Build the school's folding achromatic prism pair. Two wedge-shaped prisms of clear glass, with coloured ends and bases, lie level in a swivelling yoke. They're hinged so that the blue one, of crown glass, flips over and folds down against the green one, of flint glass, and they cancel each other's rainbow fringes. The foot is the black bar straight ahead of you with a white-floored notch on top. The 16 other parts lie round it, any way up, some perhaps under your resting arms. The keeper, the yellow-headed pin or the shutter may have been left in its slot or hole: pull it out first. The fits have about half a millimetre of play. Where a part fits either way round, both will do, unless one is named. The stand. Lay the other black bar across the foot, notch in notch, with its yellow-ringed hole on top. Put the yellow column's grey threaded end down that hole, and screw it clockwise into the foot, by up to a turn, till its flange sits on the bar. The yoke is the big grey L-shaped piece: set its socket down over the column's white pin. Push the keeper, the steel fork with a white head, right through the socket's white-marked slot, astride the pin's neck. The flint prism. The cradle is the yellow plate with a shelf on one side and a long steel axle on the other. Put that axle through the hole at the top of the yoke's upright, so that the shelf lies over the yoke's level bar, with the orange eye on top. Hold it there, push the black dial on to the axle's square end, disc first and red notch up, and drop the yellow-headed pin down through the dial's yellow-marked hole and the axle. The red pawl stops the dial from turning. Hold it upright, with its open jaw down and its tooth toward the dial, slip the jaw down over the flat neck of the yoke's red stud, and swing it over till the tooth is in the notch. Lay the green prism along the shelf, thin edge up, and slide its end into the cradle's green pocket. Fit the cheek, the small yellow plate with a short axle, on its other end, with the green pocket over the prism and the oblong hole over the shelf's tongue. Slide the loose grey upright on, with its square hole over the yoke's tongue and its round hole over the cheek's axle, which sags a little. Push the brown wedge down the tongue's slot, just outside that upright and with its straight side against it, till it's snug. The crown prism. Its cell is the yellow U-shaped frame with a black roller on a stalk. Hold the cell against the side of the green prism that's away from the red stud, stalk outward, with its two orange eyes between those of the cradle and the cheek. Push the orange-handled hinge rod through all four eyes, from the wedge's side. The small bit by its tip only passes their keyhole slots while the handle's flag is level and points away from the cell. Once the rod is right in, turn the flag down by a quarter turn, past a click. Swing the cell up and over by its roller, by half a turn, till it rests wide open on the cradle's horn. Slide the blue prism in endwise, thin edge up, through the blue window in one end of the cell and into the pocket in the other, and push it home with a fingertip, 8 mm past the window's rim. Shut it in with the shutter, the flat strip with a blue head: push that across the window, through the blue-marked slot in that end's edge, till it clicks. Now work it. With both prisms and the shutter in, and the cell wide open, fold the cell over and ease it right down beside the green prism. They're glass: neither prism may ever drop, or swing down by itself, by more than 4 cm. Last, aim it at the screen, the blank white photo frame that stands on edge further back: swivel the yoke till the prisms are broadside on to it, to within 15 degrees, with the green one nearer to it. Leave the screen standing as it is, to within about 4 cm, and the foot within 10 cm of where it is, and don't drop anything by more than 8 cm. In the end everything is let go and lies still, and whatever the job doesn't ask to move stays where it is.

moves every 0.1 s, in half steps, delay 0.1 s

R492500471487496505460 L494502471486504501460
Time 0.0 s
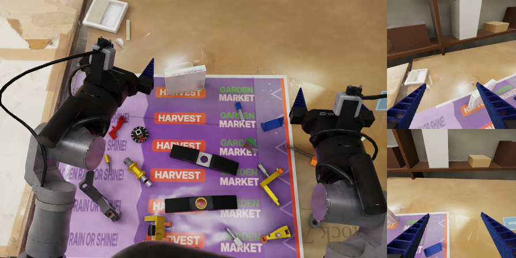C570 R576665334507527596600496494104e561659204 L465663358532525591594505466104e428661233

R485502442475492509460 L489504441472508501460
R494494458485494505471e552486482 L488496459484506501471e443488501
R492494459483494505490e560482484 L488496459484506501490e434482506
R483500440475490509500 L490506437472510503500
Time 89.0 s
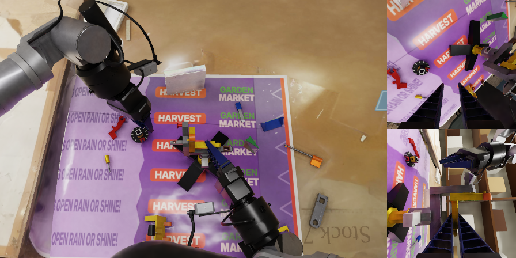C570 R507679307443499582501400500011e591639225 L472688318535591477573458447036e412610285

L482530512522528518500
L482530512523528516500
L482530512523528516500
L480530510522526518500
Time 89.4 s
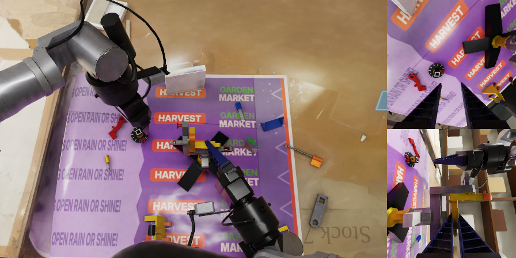C570 R507679307443499582501400500011e591639225 L468695321519597487565478427041e414610286

L482528512521526516500
L491516506512516508500
L496516501505508505500
L495522505507506505500
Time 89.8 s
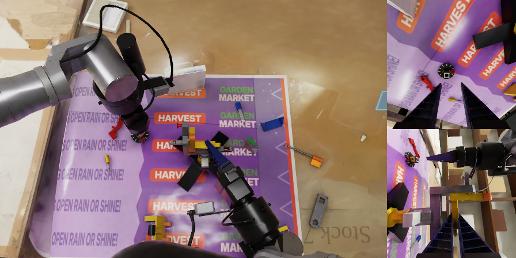C570 R507679307443499582501400500011e591639225 L464700323508600497555493417041e414610286

L498522500505506503500
L498518498503506504500
L498516500502506502500
L498516500502504502500
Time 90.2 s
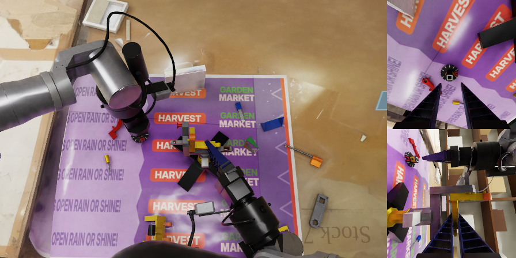C570 R507679307443499582501400500011e591639225 L464703323506600500552497414041e415611286

L496518501503502504500
L498518498503504504500
L498512498
L500504498
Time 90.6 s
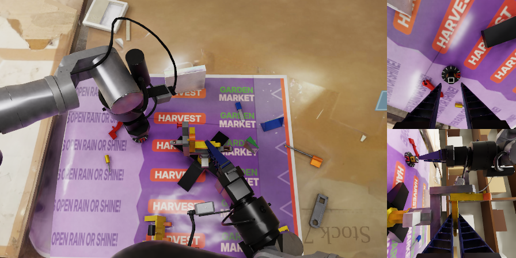C570 R507679307443499582501400500011e591639225 L463706324504600502550500413041e415612286

hold
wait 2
L500514500
L500522500
L500524498500500498500
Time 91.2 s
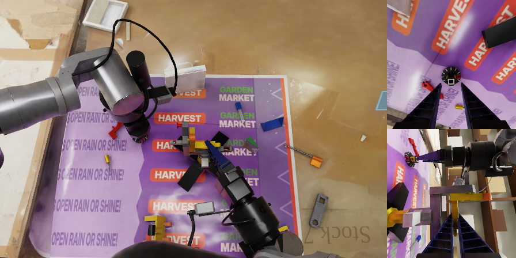C570 R507679307443499582501400500011e591639225 L463708324504600503549500413041e416613286

L500520500
L498512500
L500510500
L500514500
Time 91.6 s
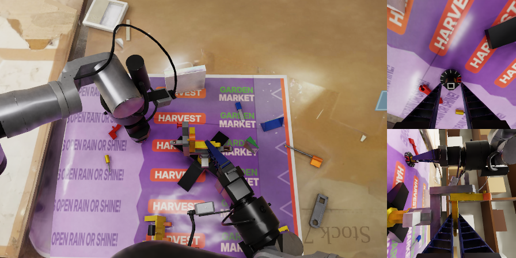C570 R507679307443499582501400500011e591639225 L463711324505600503549500413041e416615285

L500516498
L498516498
L500510500
L500504500500500500460
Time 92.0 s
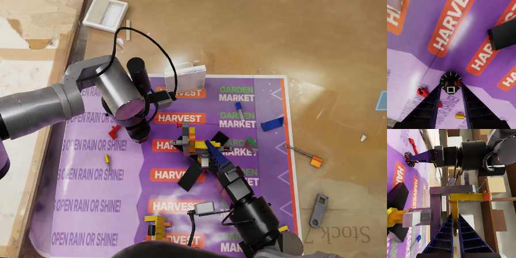C570 R507679307443499582501400500011e591639225 L463714324505600503549500413041e417616285

L500502500500500500460
L500502500500500500474
L500502500500500500479
L500502500500500500479
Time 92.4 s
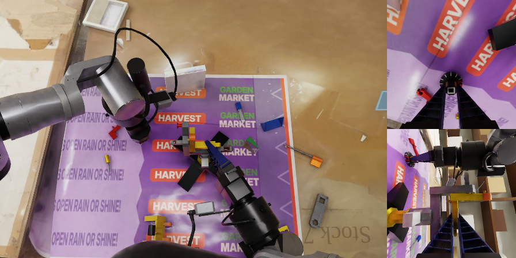C570 R507679307443499582501400500011e591639225 L463714324505600503549500413022e416616285

L500502500500500500479
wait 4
L502464498497498496490
L503426495497496493490
L510432498492490481490
L516462487485484472490
L507478484482480471490
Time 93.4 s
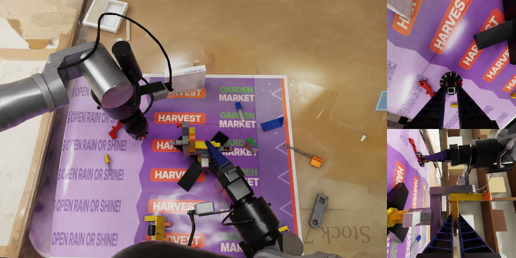C570 R507679307443499582501400500011e591639225 L465703322515599497553489416022e411611284

L508476488484482470490
L510476488484482470490
L510476488484482470490
L508478488484480470490
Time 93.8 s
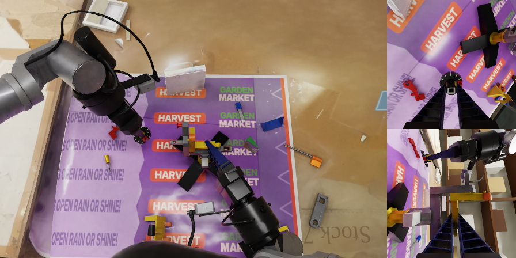C570 R507679307443499582501400500011e591639225 L467698318537592488559467426022e404612281

L508478488482480471490
L508478488482482471490
L508476488482482471490
L506476487482480471490e480528471
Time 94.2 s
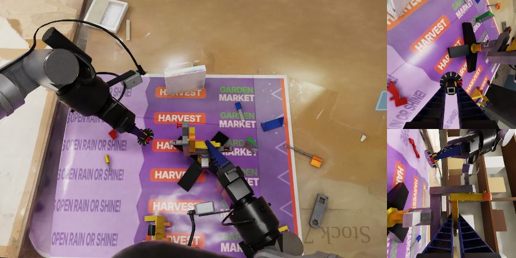C570 R507679307443499582501400500011e591639225 L470693315559579483557445440022e399615276

L506476487482480471490e482532469
L510476486482482469490
L510476486484482468490
L510478486482482471490
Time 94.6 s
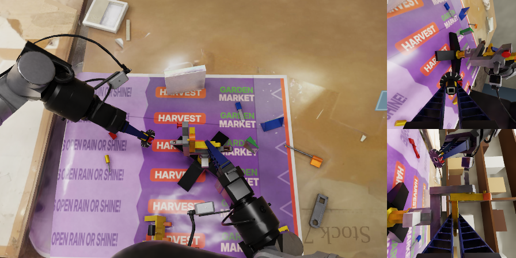C570 R507679307443499582501400500011e591639225 L472687312577561483550426456022e396621270

L510478486482482471490
L510476486482482469490
L507476484482482471490
L508476486482482471490
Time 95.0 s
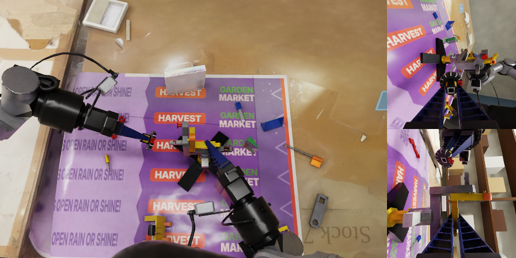C570 R507679307443499582501400500011e591639225 L474682309591541488536411472022e394627264

L510476486484482468490
L509478484482482469490
L507476484482482471490
L508474486482482471490
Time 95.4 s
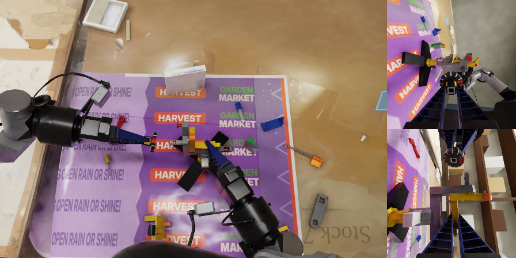C570 R507679307443499582501400500011e591639225 L476677306598518497518402488022e393633257

L508474488484482468490
L515486493490490481490
L517496495497498494490
L518496501499498496490
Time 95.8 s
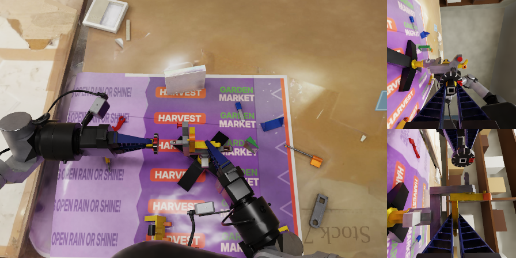C570 R507679307443499582501400500011e591639225 L479673304600502505502400498022e394638250

L516498499e509514492
L514498499
L515494501498498498490
L515496501
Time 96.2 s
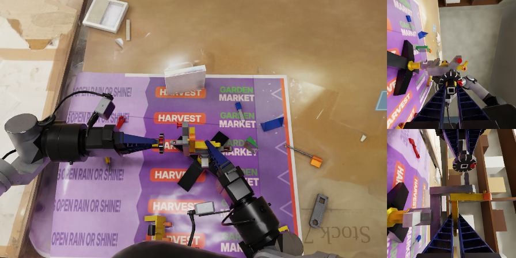C570 R507679307443499582501400500011e591639225 L482673304600501506501400499022e395640249

L510498498
L504500499
hold
hold
